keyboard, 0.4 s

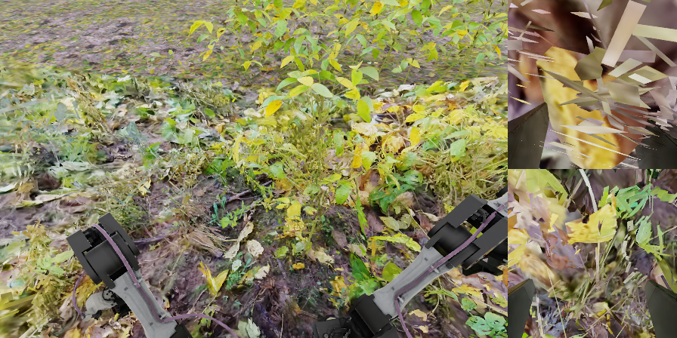R 648 760 377, 11 88 -46, -96 -3 -28, 87. L -385 964 367, -19 97 -17, -66 0 76, 62. Camera 987, 0 69 72, 100 0 0

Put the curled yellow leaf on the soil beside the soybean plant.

R> f4 s3 i3 j1 L> a3 r12 w4 i1 j1 x6
